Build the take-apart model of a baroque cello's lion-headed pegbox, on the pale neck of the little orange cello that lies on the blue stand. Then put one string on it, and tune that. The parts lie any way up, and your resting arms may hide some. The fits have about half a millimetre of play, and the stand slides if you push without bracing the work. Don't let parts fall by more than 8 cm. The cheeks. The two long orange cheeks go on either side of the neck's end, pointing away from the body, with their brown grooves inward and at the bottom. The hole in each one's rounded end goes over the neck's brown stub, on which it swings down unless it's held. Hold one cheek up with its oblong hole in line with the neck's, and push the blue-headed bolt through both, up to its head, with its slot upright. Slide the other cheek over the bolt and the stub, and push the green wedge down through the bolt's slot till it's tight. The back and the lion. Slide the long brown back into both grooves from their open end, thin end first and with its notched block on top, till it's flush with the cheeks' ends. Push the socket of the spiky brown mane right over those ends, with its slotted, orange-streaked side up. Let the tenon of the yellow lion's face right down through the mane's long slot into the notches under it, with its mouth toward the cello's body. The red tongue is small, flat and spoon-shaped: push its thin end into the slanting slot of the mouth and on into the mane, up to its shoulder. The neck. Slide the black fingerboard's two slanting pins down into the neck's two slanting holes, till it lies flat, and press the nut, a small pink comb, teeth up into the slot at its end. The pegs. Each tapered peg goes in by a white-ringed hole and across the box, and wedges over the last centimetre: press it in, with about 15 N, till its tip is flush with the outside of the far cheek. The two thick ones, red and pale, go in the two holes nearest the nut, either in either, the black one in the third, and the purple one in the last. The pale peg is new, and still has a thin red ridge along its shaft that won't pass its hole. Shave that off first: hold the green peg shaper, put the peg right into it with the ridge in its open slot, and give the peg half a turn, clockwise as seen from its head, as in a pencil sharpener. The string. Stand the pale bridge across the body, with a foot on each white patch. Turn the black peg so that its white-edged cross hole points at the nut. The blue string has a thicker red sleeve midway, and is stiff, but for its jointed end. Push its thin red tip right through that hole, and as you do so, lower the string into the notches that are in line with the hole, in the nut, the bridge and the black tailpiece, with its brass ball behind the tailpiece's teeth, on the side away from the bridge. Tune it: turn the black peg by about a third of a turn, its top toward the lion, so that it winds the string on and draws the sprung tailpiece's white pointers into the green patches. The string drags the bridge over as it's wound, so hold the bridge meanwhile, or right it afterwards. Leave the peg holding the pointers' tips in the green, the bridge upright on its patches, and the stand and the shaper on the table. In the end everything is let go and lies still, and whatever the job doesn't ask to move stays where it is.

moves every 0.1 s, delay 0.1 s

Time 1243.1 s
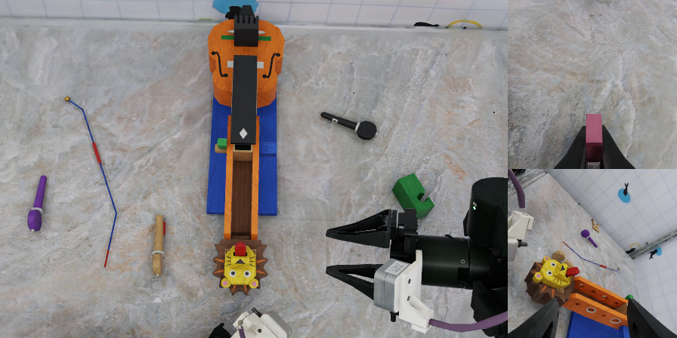C562 R525657303404524516493427568048 L512704293562551560570500429008

hold
L500504499
L500507499
L500508499
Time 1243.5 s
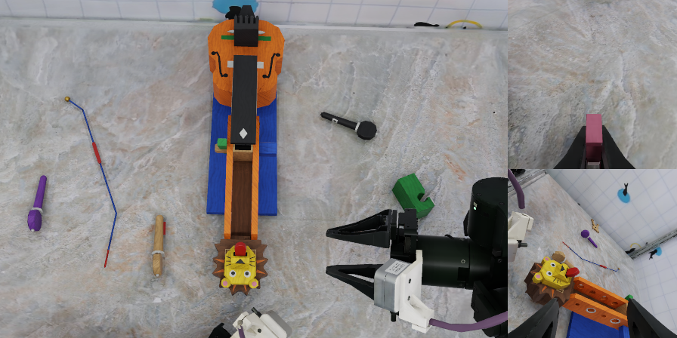C562 R525657304404524516493427568048 L512705293561551560570500429008

L500508499
L501506499
L502506500
L501505499
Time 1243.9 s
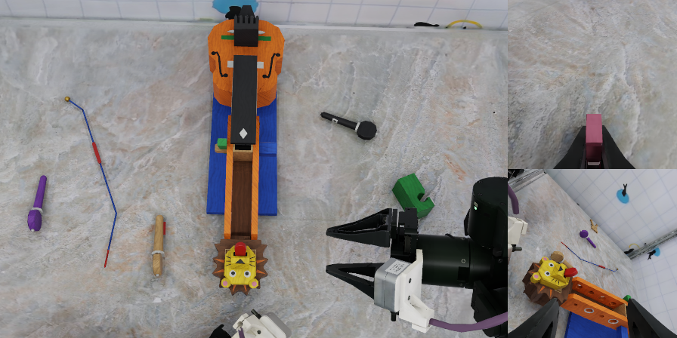C562 R525657304404524516493427568048 L512707293562550561570500429008

L499505499
L498505498
L498505498
L498505498
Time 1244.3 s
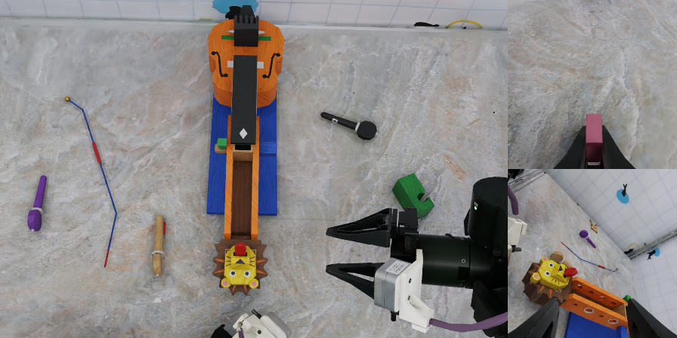C562 R525657304404524516493427568048 L513707293562549561570499429008

L498505498
L498505498
L498505498
L498505498
L498505498
L498505498
L498505498
L498505498
L498505498
L498505498
L498505498
L498505498
L500500500500500500493
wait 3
R499505499487502499480 L500500500500500500514
R499511497474504499480 L500500500500500500512
R498515497462507498489 L500500500500500500510
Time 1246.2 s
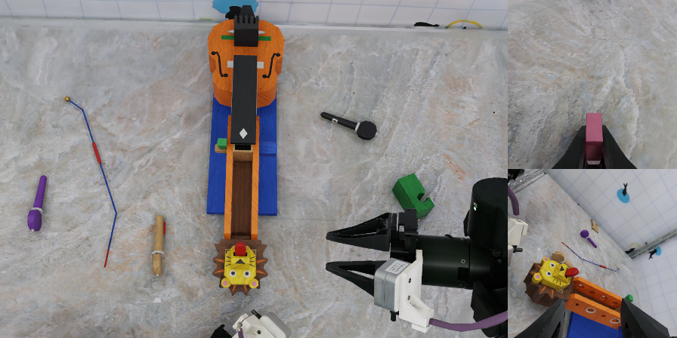C562 R525658303404524515494431572029 L512708293562551560570500428019

R498518498455509497500 L503495501
R497517499453511496500 L491494494500499501500
R497514500454511496500 L480493488499497503500
R497512500454512495500 L468491481498498507500
